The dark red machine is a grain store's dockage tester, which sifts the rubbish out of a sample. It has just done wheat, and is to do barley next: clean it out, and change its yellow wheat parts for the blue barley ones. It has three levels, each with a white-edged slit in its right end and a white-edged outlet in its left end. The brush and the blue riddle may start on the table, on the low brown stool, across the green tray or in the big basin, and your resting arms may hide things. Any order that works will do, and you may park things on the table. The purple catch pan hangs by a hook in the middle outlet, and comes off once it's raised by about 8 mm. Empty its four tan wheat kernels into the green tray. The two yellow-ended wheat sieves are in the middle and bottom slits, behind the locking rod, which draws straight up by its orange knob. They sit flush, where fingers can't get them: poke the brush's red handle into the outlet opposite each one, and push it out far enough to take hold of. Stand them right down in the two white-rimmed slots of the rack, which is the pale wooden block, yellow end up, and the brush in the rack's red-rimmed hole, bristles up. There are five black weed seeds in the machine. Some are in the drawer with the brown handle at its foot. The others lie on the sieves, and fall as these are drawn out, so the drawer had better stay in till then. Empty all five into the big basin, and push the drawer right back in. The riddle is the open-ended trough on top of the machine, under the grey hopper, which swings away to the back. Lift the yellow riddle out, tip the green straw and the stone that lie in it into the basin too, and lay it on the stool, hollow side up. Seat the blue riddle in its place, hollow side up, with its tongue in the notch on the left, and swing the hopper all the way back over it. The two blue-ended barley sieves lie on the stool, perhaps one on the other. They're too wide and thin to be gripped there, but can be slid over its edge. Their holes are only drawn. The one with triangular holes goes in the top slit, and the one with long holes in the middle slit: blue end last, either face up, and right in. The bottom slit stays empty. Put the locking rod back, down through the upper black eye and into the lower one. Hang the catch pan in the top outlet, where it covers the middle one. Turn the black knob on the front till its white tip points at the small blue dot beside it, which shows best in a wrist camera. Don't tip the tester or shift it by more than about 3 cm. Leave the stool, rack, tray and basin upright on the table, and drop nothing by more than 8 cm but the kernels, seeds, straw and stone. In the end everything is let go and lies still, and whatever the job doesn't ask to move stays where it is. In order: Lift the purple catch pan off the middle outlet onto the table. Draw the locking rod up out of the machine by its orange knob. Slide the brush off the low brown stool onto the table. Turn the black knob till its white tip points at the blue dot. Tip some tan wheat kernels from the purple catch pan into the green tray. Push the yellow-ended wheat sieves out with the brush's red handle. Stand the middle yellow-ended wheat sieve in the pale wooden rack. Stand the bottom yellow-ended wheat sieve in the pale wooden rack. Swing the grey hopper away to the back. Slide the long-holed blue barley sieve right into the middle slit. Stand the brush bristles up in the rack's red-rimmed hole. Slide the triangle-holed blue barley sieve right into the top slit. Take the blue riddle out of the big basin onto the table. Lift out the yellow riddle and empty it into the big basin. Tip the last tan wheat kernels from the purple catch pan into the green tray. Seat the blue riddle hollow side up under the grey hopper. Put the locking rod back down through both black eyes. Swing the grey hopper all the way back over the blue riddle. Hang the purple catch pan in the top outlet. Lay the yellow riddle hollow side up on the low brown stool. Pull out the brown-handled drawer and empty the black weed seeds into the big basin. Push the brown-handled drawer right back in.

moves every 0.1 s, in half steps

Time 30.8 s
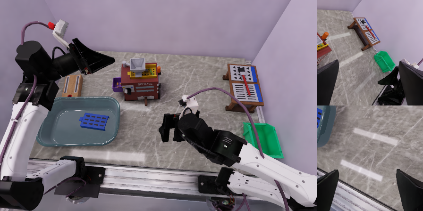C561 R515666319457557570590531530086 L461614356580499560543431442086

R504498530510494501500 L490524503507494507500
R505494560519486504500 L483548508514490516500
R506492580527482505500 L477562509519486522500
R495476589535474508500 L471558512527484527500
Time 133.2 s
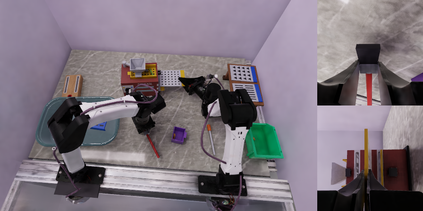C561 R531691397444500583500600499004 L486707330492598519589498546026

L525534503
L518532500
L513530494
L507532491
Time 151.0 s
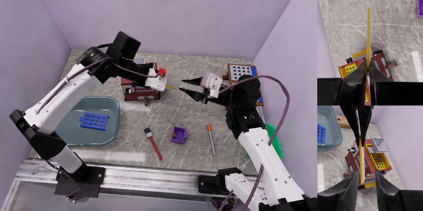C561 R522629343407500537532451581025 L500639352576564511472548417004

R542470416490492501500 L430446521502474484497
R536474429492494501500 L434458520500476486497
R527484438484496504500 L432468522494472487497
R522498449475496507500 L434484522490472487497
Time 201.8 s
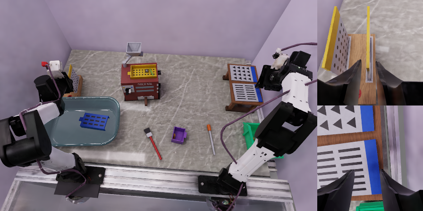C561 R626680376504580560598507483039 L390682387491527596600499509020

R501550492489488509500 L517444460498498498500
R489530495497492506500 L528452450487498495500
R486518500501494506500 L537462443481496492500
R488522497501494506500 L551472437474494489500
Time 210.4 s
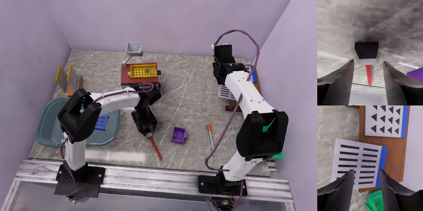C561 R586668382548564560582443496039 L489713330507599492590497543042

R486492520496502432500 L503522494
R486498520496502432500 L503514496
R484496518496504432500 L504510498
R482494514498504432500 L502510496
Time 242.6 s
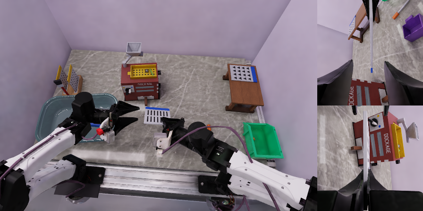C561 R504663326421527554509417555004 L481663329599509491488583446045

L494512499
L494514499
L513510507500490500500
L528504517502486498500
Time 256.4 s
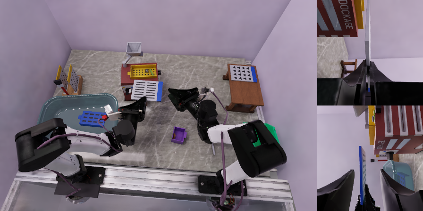C561 R515673363445502584500600497039 L485669353506498600499400498004

R468476516504508502500
R454476518504506502500
R447482512504504502500
R459494515
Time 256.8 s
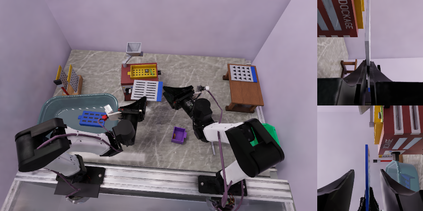C561 R509670364445500584500600500039 L485669353506498600499400498004

R469500512
R473496509500504500500
R475492507
R472490505500500500500
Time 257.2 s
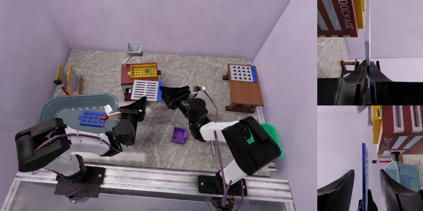C561 R505670364446501584500600499039 L485669353506498600499400498004

R474492505
R474494505500498500500
R474496505
R478498505
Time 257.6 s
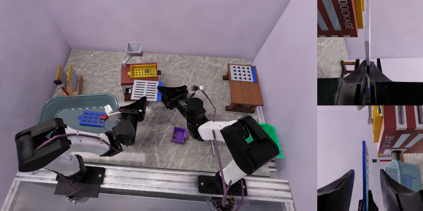C561 R503670364445501583500600499039 L485669353506498600499400498004

R484496504
R488492503
R491492505
R491492505
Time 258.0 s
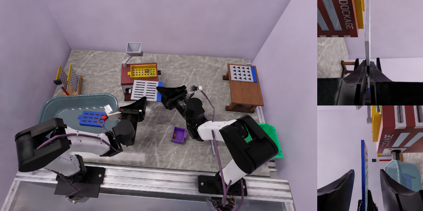C561 R502671364445501583500600499039 L485669353506498600499400499004

R491492505
R493492505
R494496503
hold
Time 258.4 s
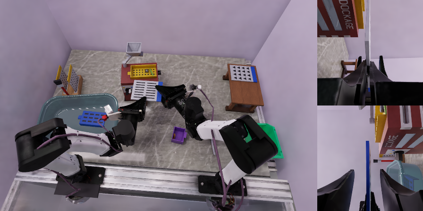C561 R501669365445500584500600500039 L485669353506498600499400499004

hold
hold
hold
hold
hold
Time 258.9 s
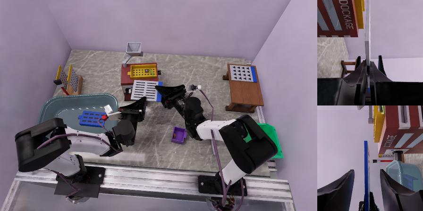C561 R501670365445501584500600499039 L485669353506498600499400499004

R500500500502498500460
R500500500502498500460
R500500500502498500474
hold
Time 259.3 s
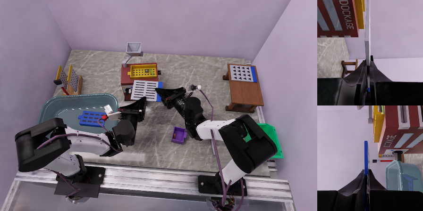C561 R501670365445501584500600499004 L484669353505499600499400499004

hold
hold
hold
hold
hold
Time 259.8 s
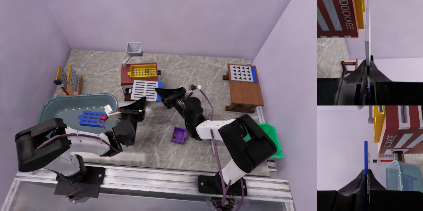C561 R501670365445501583500600499004 L484669353505499600499400499004

hold
L502500500500500500523
L502500500500500500523
L502500500500500500521
R502496500
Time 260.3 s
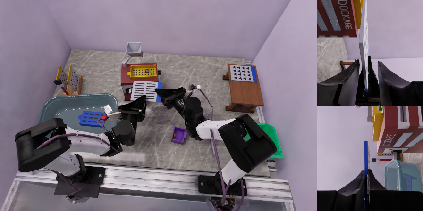C561 R501670365444501583501600500004 L484668353505498600498400498026

R504494502
R504494502 L502504500
R502496500 L502504500
R502496500
R502496500
R502496500 L500504470
R500496498 L501504439
R500496500 L496504430
R502496500 L490502449
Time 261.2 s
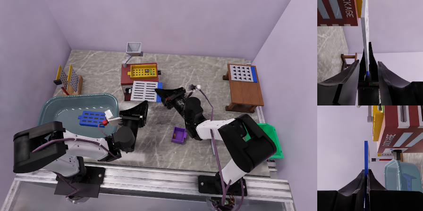C561 R501670365444501583501600500004 L487668345509498600498400498026

R502496500 L482502482500494502500
R532498496 L480508500498492504500
R562500493 L484508500498494504500
R585502488500498500496 L486506502
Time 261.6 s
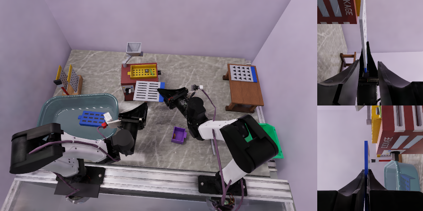C561 R506671365446502584501600499004 L486668343508498600497400498026

R592500479500494502496 L488506501
R581498470502486502496 L490506501
R570500465502484502496 L494506501
R565506470504480500496 L496504500
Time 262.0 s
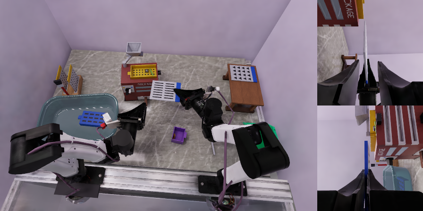C561 R523672365448503585500600497004 L485669343506498600499400498026

R566508478504478500496
R561510485506478499496
R543526507504474500496
R521546528502472500496
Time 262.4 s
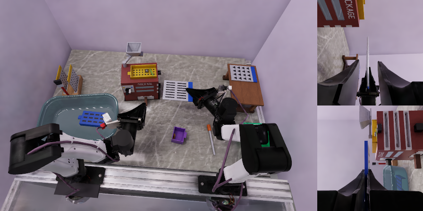C561 R536673367444501583500600499004 L484669343506498600499400498026

R503554542500468498496
R499542557504470500496
R497528561510474499496
R494526563510476499496
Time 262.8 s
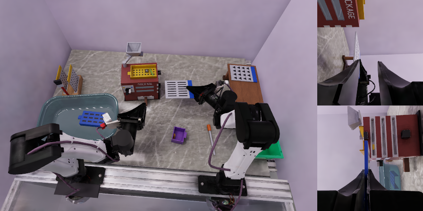C561 R537681377435502576499600497004 L484669343506498600499400498026

R492538563506476499496
R492542567504478500496
R495542561504480500496
R487538560502484500496
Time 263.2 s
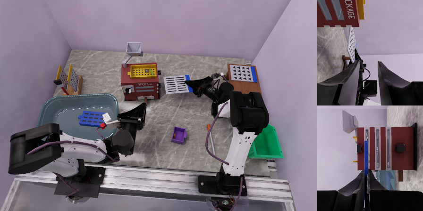C561 R537686388429499570499600500004 L484669343506498600499400498026

R482530553500488500496
R480526549498490500496
R482526532496492498496
R479530525492492499496
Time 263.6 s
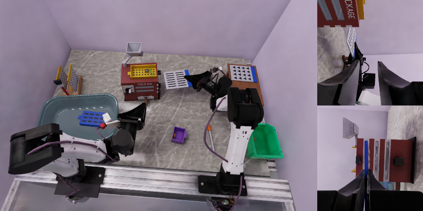C561 R537686397428497569499600504004 L484669343506498600499400498026

R474532519490494499496
R472532521490494499496
R474530519490494499496
R478530519490496499496
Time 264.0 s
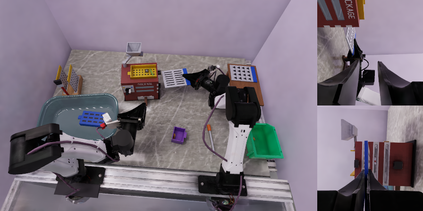C561 R535687400426497567499600504004 L484669343506498600499400498026

R480530519490496499496
R482530518492498499496
R480532519492498499496
R481530512492498499496
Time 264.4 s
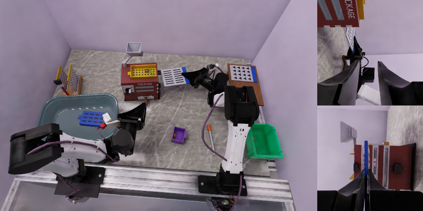C561 R534687402426497567499600503004 L484669343506498600499400498026

R485530510492498499496
R487528506492498499496
R489526505492500499496
R488526503492500499496
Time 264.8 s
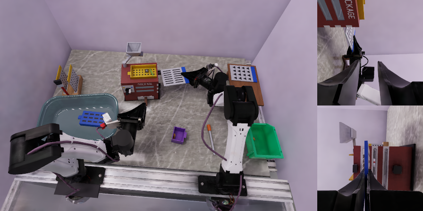C561 R533688402426498567499600503004 L484669343506498600499400498026

R488526503492500499496
R490524503494500499496
R492518503
R498508502
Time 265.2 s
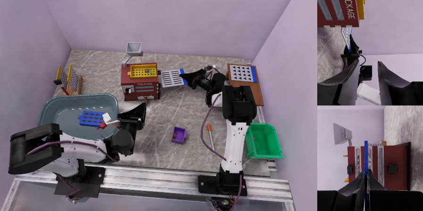C561 R532691403425501567499600498004 L484669343506498600499400498026

hold
R502494500
R502494500
R502494500
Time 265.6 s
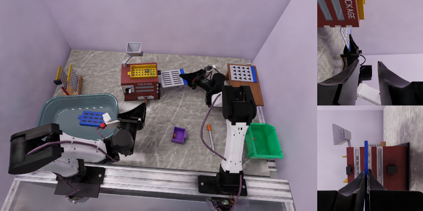C561 R532692403426501567500600499004 L484669343506498600499400498026

R502494500
R502494500
R502494500
R500494500
R502494500
R502494500
R498494498
R492494499502498502496
R492494499
R494494499
R494496499
R494496499
R494496499
R494496499
R494498497
R494500497
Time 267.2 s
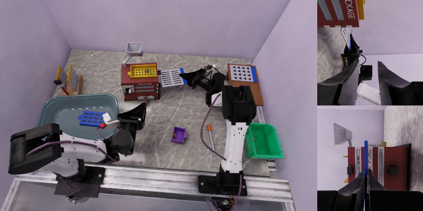C561 R531691403425500567500600501004 L484669343506498600499400498026

R496502498
hold
R500504500
R500504500
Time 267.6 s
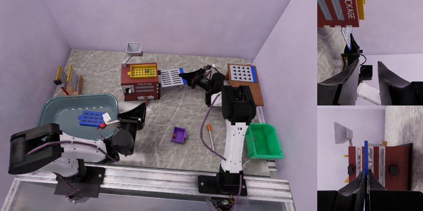C561 R531691403425499566499600501004 L484669343506498600499400498026

R500504500
R502504500
R500504500
R500504500
R500504500
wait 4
R498502500
R494502501
R496502500
R496502500
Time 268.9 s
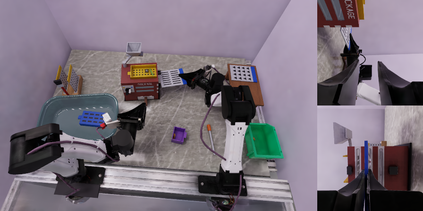C561 R530691403425499566499600500004 L484669343506498600499400498026

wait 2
R492500499
R486500500
R480500498
R478500501
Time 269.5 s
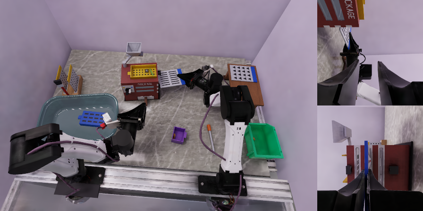C561 R528691402424499565499600500004 L484669343506498600499400498026

R485500510
R492500519
R498500520
R504500516
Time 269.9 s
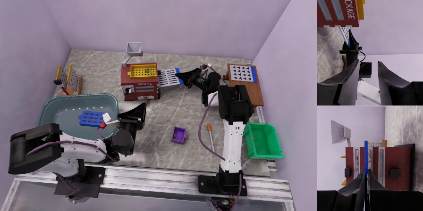C561 R526691404424499565499600501004 L484669343506498600499400498026

R503500510
R503500506
R503500506
R503500506
R496500502
R490500501498506500496
R492500501
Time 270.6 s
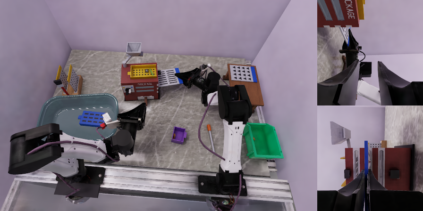C561 R525691404424499565499600500004 L484669343506498600499400498026

R492498497498508500496
R493498495498512500496
R495500493498516500496
R497496488500518500496
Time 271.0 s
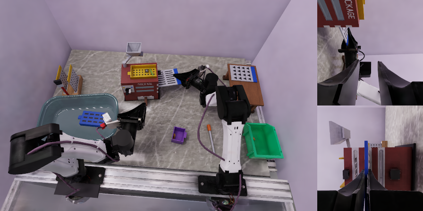C561 R523692403425499566498600500004 L484669343506498600499400498026

R497496490500516500496
R499494494500512498496
R500494498500508498496
R504494498500508498496
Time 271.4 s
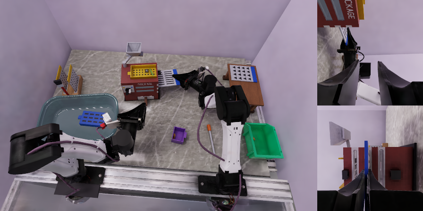C561 R522692402427498568498600500004 L484669343506498600499400498026

R506494497500508498496
R506494499500508498496
R506494499500506498496
R506496501
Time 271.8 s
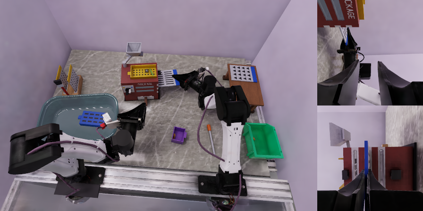C561 R522692402428499570498600499004 L484669343506498600499400498026

R506496501
R506496501
R506496501
R504498502
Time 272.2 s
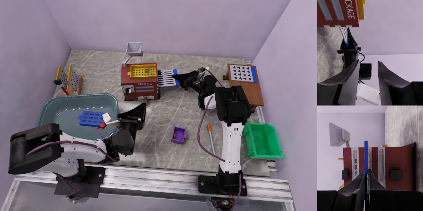C561 R522692402429500570499600499004 L484669343506498600499400498026

R504498502
R504498502
R498498496500504500496
R489498491500508500496
R480498486500510500496
R472500487502510500496
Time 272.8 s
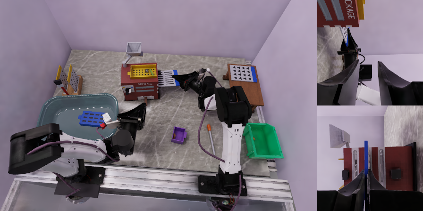C561 R522691401432501573499600498004 L484669343506498600499400498026

R458500489504506502496
R444500491
R435500492
R437498492
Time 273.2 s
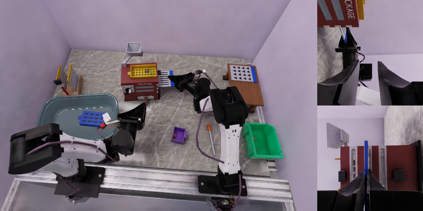C561 R516691400434500575500600499004 L484669343506498600499400498026

R443500493
R451500494
R455500495
R459500497
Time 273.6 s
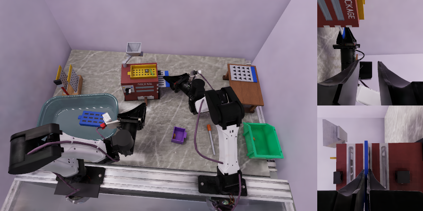C561 R510691399435500576500600499004 L484669343506498600499400498026

R461500497500494502496
R463500496500494502496
R462500499500492502496
R462500499500492502496
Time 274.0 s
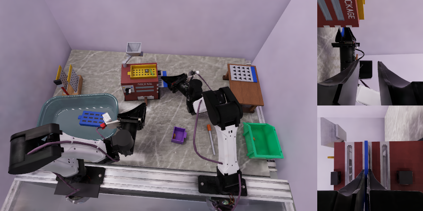C561 R507691399436501576500600499004 L484669343506498600499400498026

R464500498500492502496
R471500497502492502496
R478500499502492502496
R480500498502492502496
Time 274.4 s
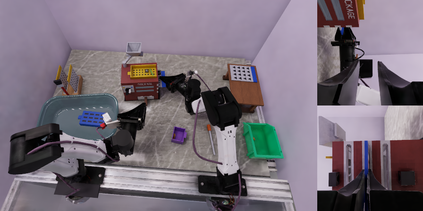C561 R506691399435501576500600499004 L484669343506498600499400498026

R480500498502492502496
R480500498502492502496
R482500498502494502496
R486500498502494504496
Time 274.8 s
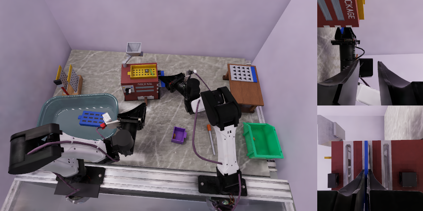C561 R504691399434501576501600499004 L484669343506498600499400498026

R490500497502496504496
R496502497
R500502496
R500500496
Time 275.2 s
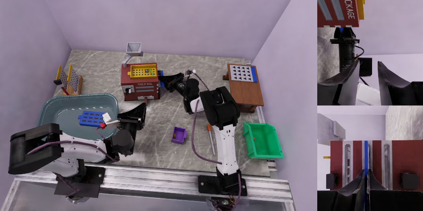C561 R504691399434500575500600500004 L484669343506498600499400498026

R500500496
R500498496
hold
R500500498500498500514
R500500498500498500514
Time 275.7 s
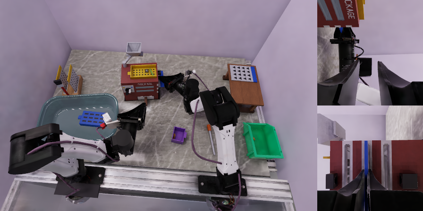C561 R504691399434499575499600500010 L484669343506498600499400498026

R500500498500498500513
R500504498
R500506498
R500506498
R500506498
R500506498
